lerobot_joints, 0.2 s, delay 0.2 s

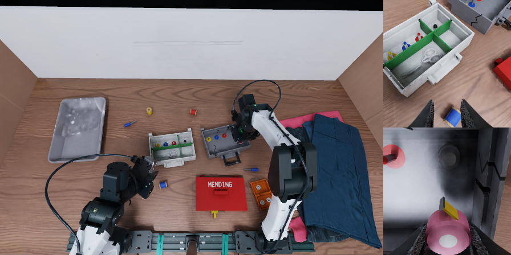R joints 7 120 88 -57 0 -8, 396 -206 54, 4 0 -100, 25 -97 1, 33. L joints -14 42 26 -29 20 12, 224 144 155, 59 -47 -66, -56 -82 8, 21. Camera 41 18 876, 45 -1 -89, 0 -100 1
{"right_j1.pos": 7.1, "right_j2.pos": 119.7, "right_j3.pos": 88.4, "right_j4.pos": -56.8, "right_j5.pos": 0.4, "right_j6.pos": -7.9, "right_grip.pos": 36, "left_j1.pos": -13.6, "left_j2.pos": 41.7, "left_j3.pos": 26.3, "left_j4.pos": -28.8, "left_j5.pos": 19.8, "left_j6.pos": 11.5, "left_grip.pos": 23}

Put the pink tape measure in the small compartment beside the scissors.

{"right_j1.pos": 9.0, "right_j2.pos": 114.8, "right_j3.pos": 94.8, "right_j4.pos": -66.1, "right_j5.pos": 0.1, "right_j6.pos": -5.6, "right_grip.pos": 29, "left_j1.pos": -13.6, "left_j2.pos": 41.7, "left_j3.pos": 26.3, "left_j4.pos": -28.8, "left_j5.pos": 19.8, "left_j6.pos": 11.5, "left_grip.pos": 23}
